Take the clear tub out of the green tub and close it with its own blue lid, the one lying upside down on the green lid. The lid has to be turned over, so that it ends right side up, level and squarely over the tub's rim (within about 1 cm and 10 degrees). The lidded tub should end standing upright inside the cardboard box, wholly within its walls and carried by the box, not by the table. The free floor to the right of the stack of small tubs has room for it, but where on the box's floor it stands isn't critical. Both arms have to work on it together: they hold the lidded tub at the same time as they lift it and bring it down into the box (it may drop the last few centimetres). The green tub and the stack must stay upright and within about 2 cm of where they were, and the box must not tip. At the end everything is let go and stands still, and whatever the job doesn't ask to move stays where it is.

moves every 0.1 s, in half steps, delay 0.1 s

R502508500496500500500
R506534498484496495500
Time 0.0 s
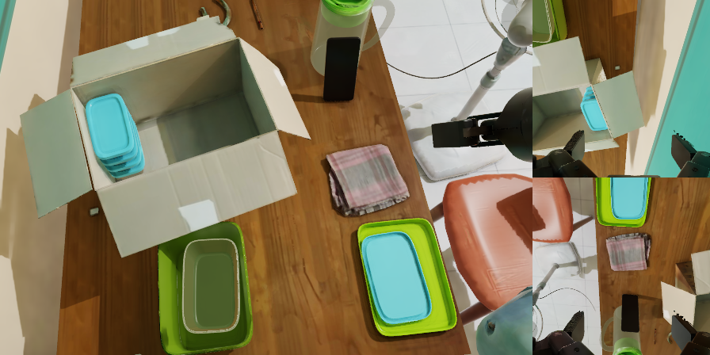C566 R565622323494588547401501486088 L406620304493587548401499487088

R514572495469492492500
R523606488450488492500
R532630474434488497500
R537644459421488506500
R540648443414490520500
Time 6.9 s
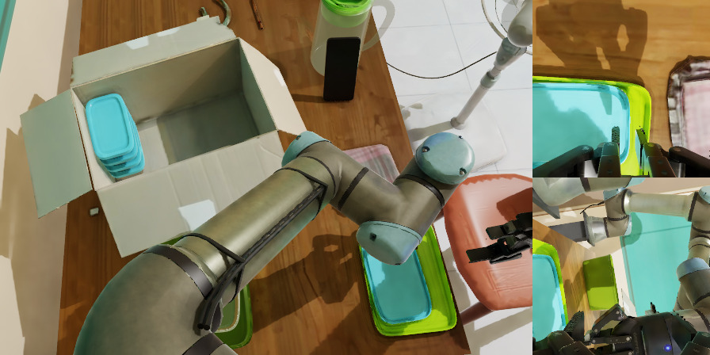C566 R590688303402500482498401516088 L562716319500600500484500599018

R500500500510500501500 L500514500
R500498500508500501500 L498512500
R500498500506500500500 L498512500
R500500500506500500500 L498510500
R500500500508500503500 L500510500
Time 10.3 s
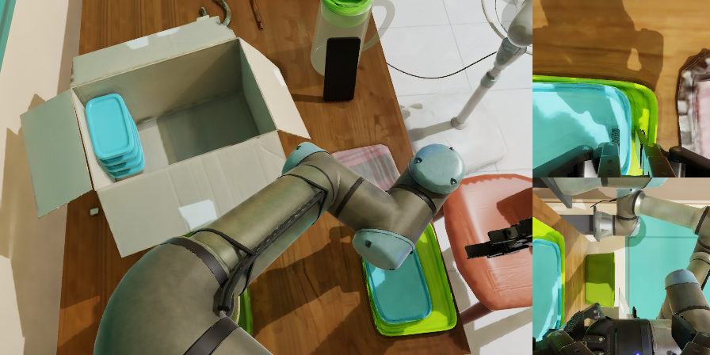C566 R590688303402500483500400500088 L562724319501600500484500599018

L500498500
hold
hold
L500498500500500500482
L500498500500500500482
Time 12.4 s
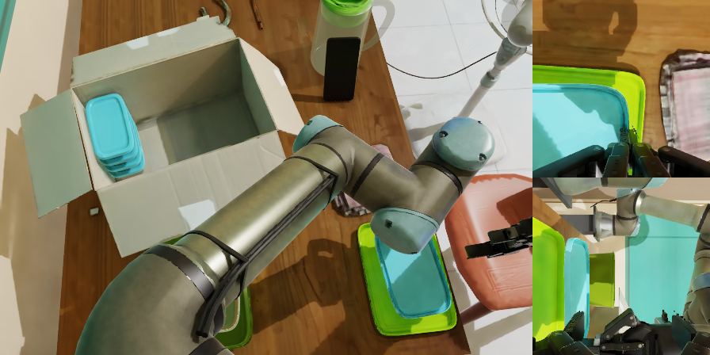C566 R590688303402500483500400500088 L566706321500600499484501599002

L539416511
L539438509
L540452507
L526476504
L512490501
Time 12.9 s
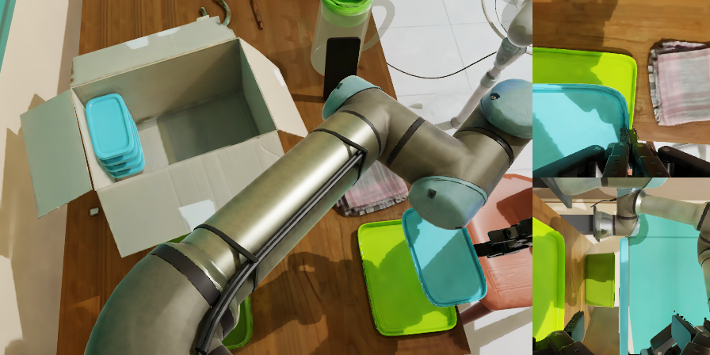C566 R590688303402500483500400500088 L575689323500600500483500599002

hold
hold
hold
R500498500500500500460
R500498500500500500460
R500500500500500500460
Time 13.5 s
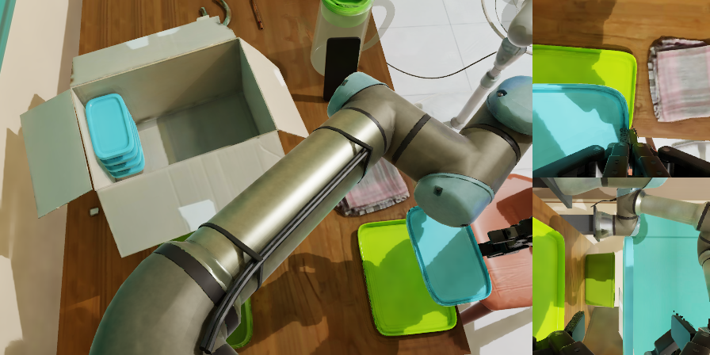C566 R590688303402500483500400500079 L576689323500600500483500599002

R500500500500500500460
R500500500500500500460
R500500500500500500460
R500500500500500500466
R500500500500500500482
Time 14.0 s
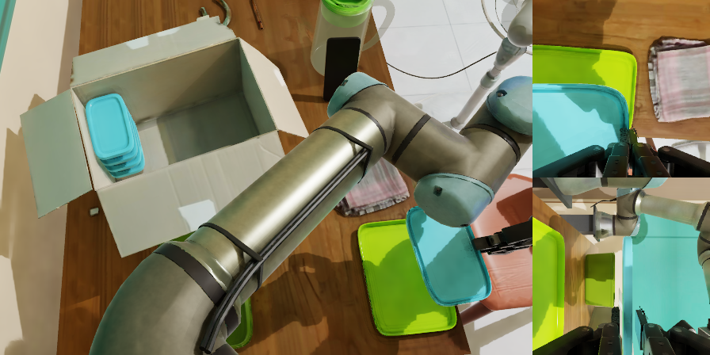C566 R590688303402500483500400500014 L576689323500600500483500599002

R500500500500500500491
R500500500500500500492
R500500500500500500492
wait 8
L500500498500498500516
L500500498500498500516
L500500500500500500516
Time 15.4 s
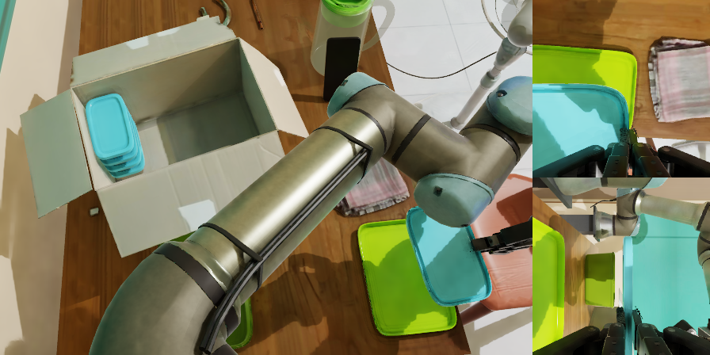C566 R590688303402500483500400500009 L576689323500600500483500599008

L500500502500500500505
hold
hold
hold
hold
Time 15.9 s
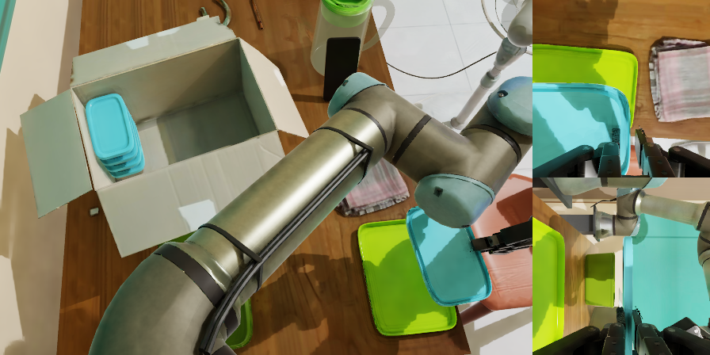C566 R590688303402500483500400500009 L576689323500600500483500599018

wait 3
L500490500
L500476500
L500446500
L500420500
L500438500
L500472500
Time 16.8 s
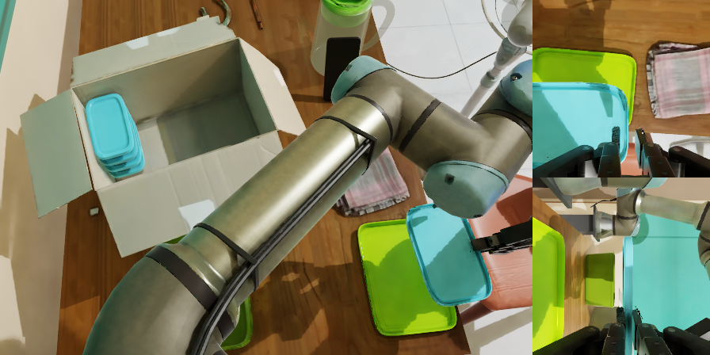C566 R590688303402500483500400500009 L576679323500600500483500598018

hold
hold
L492498499502498500500
L470498502502488502500
L436500503502476506500
L400500503503462510500
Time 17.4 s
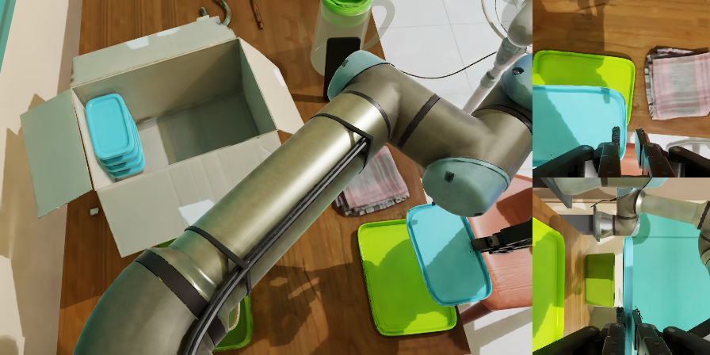C566 R590688303402500483500400500009 L572678323499600500479499598018

L370502499505450514500
L346504491507440517500
L329510482509434519500
L316514469511430521500
L307516456513426521500
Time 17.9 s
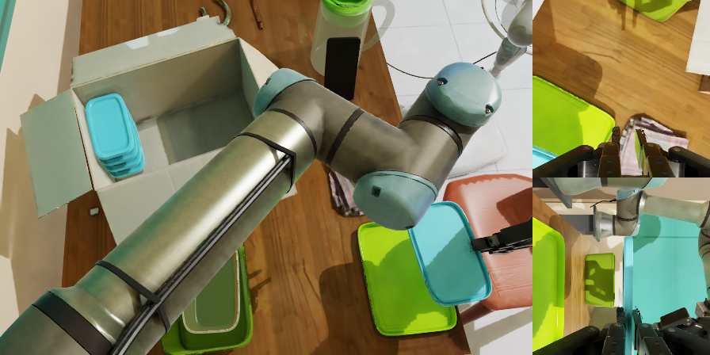C566 R590688303402500483500400500009 L540679321486599502440490580018

L306520444515426521500
L310526432517426521500
L321530425517430521500
L335532420517434519500
L353530419517440519500
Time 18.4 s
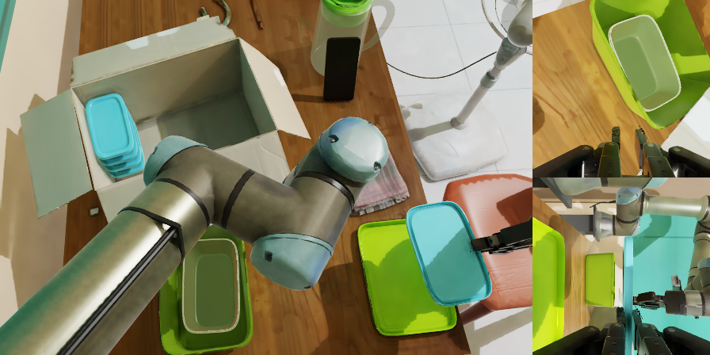C566 R590688303402500483500400500009 L497685307469595500410470532018

L375530423515448517500
L399526433513458515500
L426522446511468511500
L456512467508480507500
L481506487504492502500
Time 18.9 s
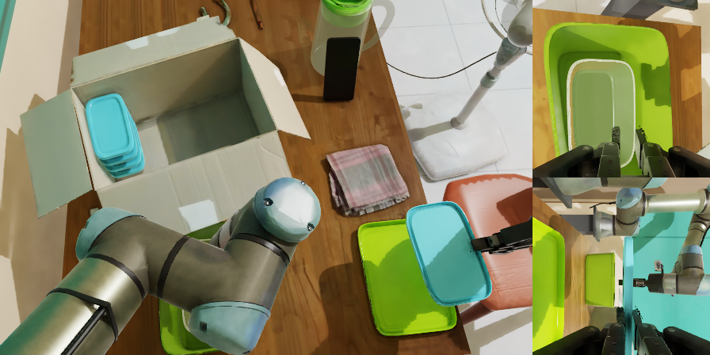C566 R590688303402500483500400500009 L473691292458591497409458496018

L494502498
hold
hold
hold
R500500500456500493492 L494508500
R500500500411500486492 L488518501
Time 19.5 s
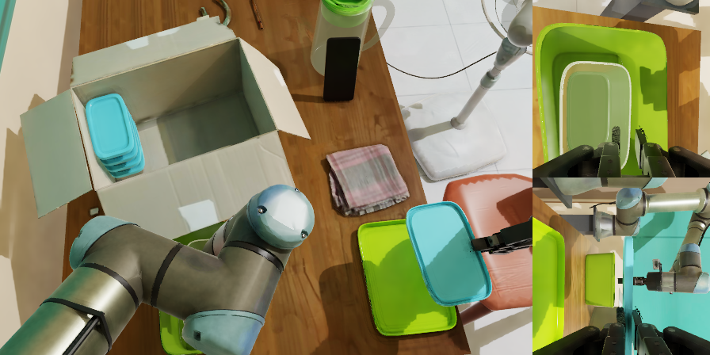C566 R590688303402500483499400503009 L471691291458591497410458493018

R500500500377500479492 L484526501
R500500500379500479492 L484526501498502500500
R500500500379500479492 L484526501
R500500500379500479492 L484526501
R500500500379500479492 L484528501
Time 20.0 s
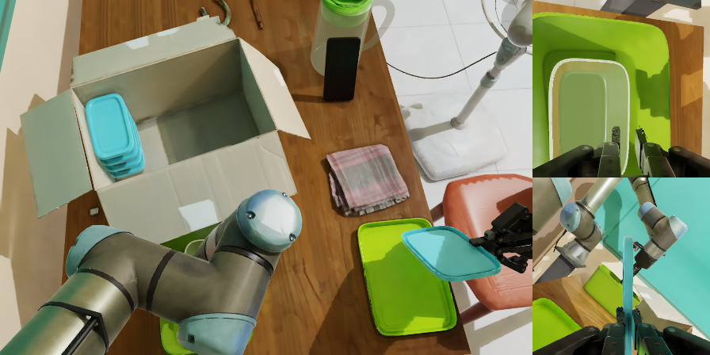C566 R590688303401500483486441579009 L468696291458591497409458495018

R500502500383500480492 L484526499
R500502500423500486492 L490518499
R500502498431500489492 L492516499
R500500498431500489492 L492516501500502502500
R500500498421500486491 L490518499
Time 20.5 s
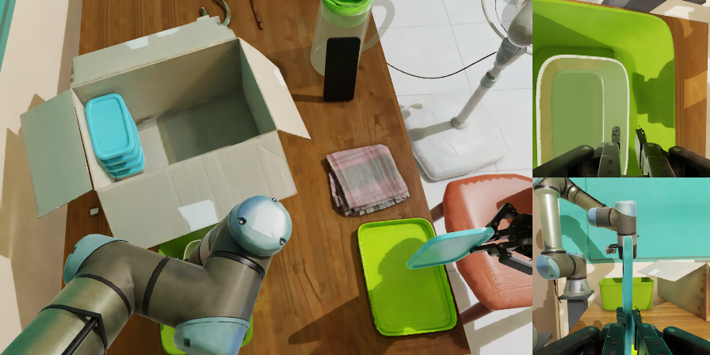C566 R590688303401500483483512598009 L465701291458591497409458495018

R500500500429500487491 L492516499
R500500500433500487492 L494516500
R500500500435500489492 L494516500
R500500500445500490492 L494514500
R500500500450500492492 L494514500
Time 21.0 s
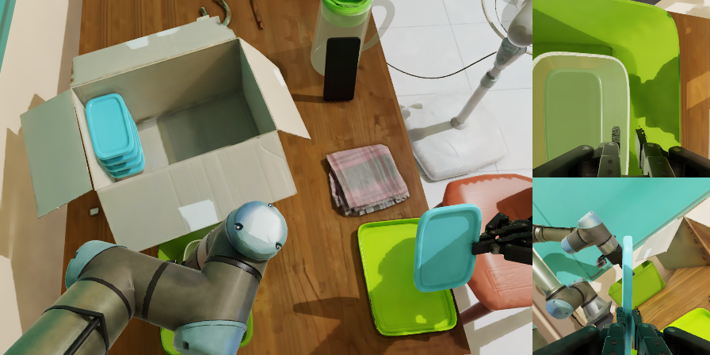C566 R590688303401500483487564576009 L463704291457590498410457495018

R500500500454500493492 L494512500
R500500500456500493492 L494512500
R500500500460500493491 L496510500
R500500500464500493492 L496510500
R500500500468500496491 L496508500
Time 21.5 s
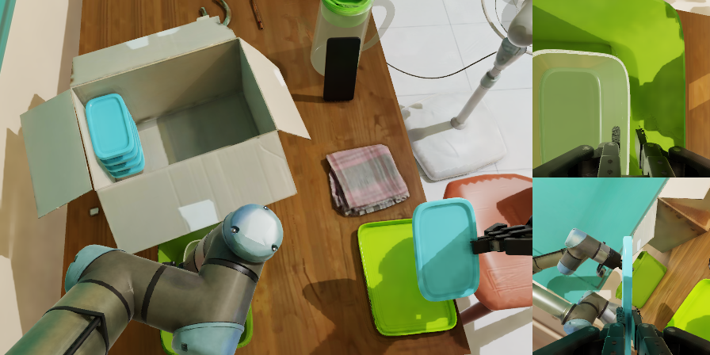C566 R590688303401500483492586550009 L462707291457590498410457495018

R500500500474500496492 L496506500
R500500500476500496492 L498506500
R500502500478500496492 L498506500
R500500500478500496491 L498506500
R500500500478500496492 L498506500
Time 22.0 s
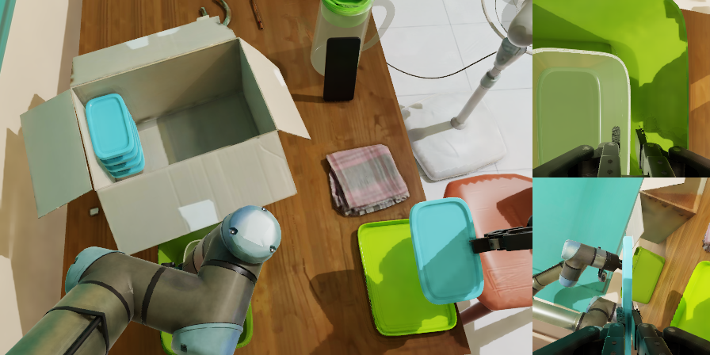C566 R590688303401500483495595531009 L462708291457590498410457495018

R500500500478500496491 L498506500
R500500500478500496491 L496506500
R500500500478500496491 L496506500
R500500500476500496491 L498506500
R500500500476500496491 L498506500
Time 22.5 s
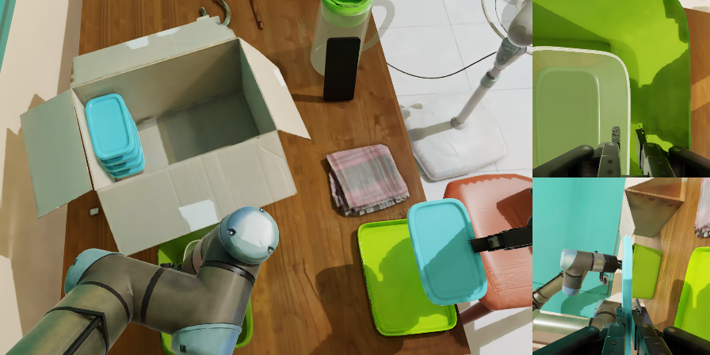C566 R590688303401500483498599515009 L461709291457590498410457495018

R500500500476500496492 L498506498
R500500500478500496491 L496506498
R500500500486500497492 L498504500
hold
hold
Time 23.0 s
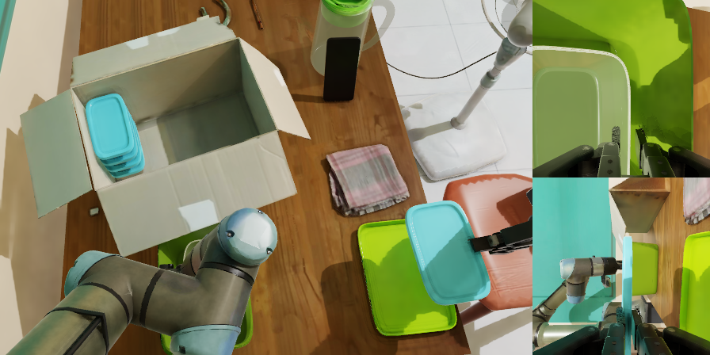C566 R590688303401500483501600500009 L461710291457590498410457495018

hold
hold
L500500500500500500483
L500500500500500500483
L500500500500500500483
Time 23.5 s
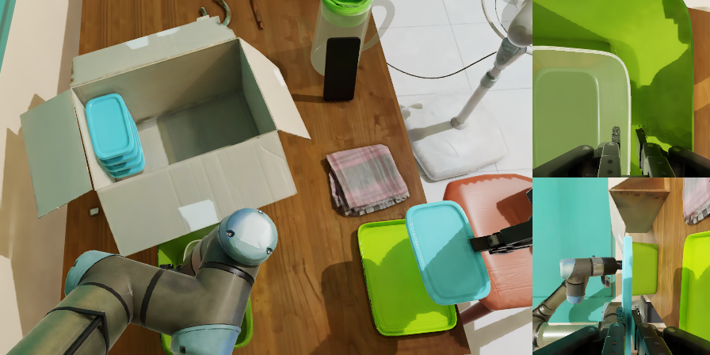C566 R590688303401501483501600500009 L461710291457590497410457495013

L500500500500500500492
L500500500500500500492
L500500500500500500492
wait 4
L502494496501500484492
L507486492502498470492
L507478488503498458492
L507478486503498458493
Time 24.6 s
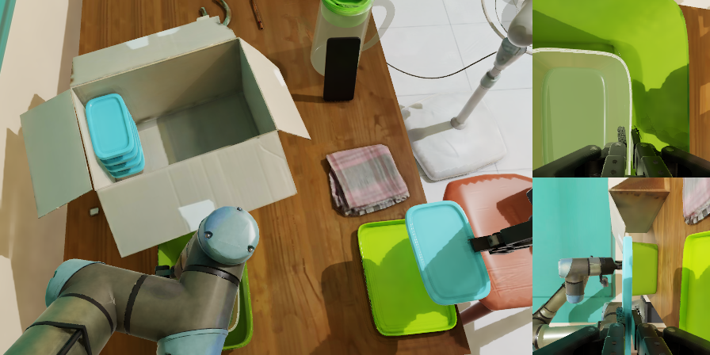C566 R590688303401501483501600500009 L461709290468595498405468494006

L505478486503498458495
L507480486503498460500
L507478488503498460500
L507478486503498460500
L507460484502496470500
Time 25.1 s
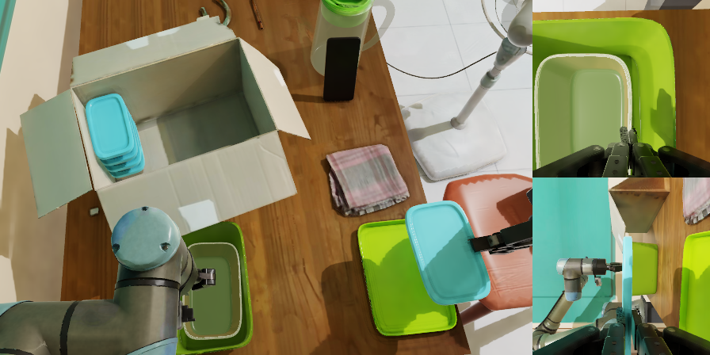C566 R590688303401501483501600500009 L463703287500600500400500493002

L509444483501496480500
L509428483501494492498
L507426484500494496498
L505424486500486500498
L505424490500480500498
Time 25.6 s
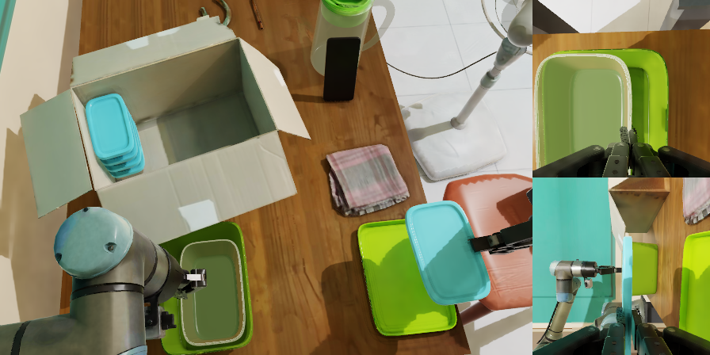C566 R590688303401501483501600500009 L464690284512599501401512488002

L505422492500474500498
L505422492500474500498
L502450494500484500498
L502478498500494500498
hold
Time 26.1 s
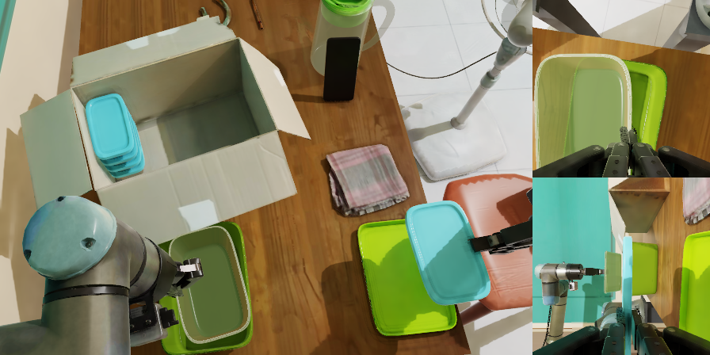C566 R590688303401501483501600500009 L465675282512599503405512472002

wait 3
L510500505
L535498521
L573500539
L617504551500502502498
L653514549500504502498
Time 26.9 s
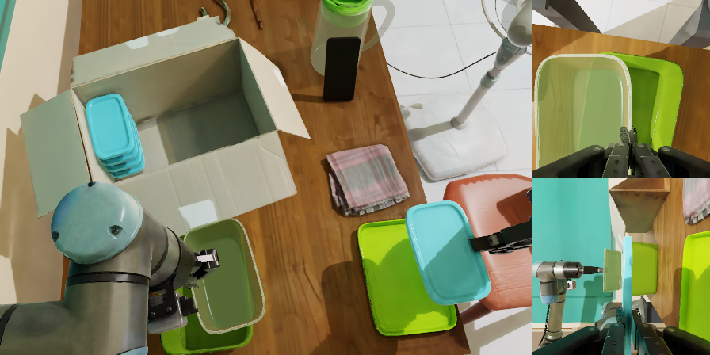C566 R590688303401501483501600500009 L474675287512599503405512473002

L676524537
L679532519500504500498
L656532501
L607524496
L548510495
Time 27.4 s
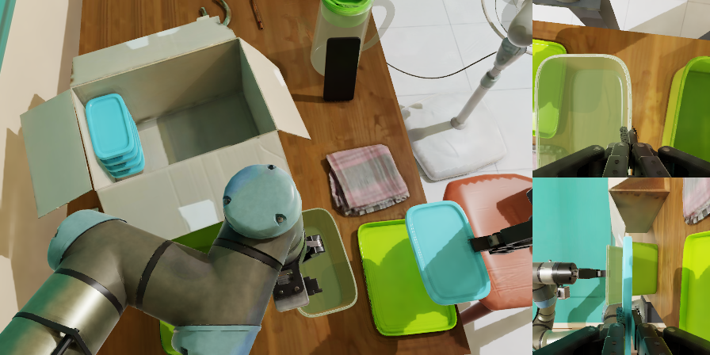C566 R590688303401501483501600500009 L510680292511599503404512475002

L512502499
hold
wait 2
L504518504
L511560515
L518614523
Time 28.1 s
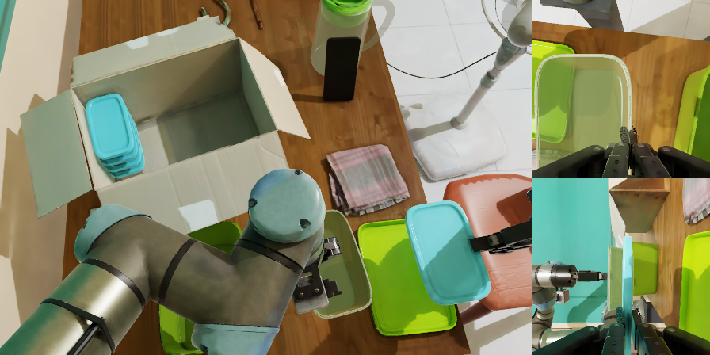C566 R590688303401501483501600500009 L514683293511599503404512475002

L519646519
L515642509
L508602501
L504548498
L500514498
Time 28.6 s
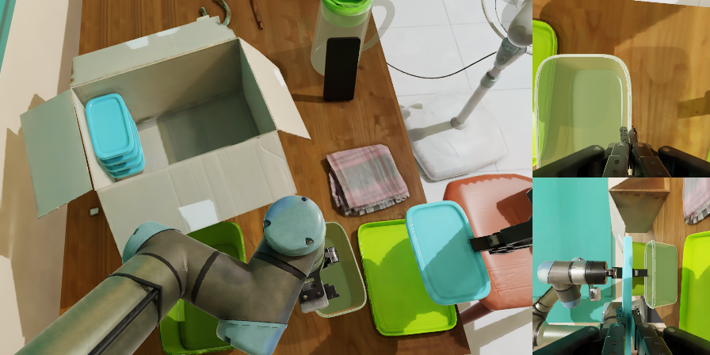C566 R590688303401501483501600500009 L518709296511599503404512475002

hold
hold
hold
L500502498500500498516
L500502500500500498516
L500500500500500500516
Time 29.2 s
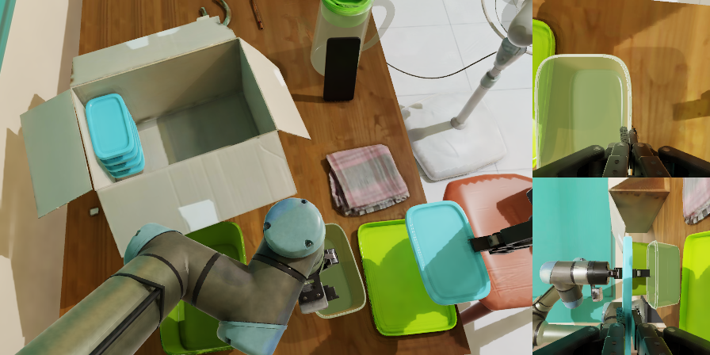C566 R590688303401501483501600500009 L518710296512599503404512475008

L500498500500500500505
hold
hold
hold
hold
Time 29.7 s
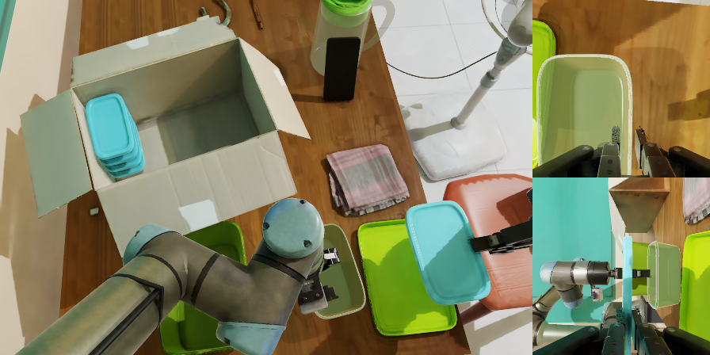C566 R590688303401501483501600500009 L518710295512599503404512475018

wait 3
L496484500498494498500
L494468500498488496500
L494466500494474494500
L496476500492464493500
L494486500491458491500
L494488500491458491500
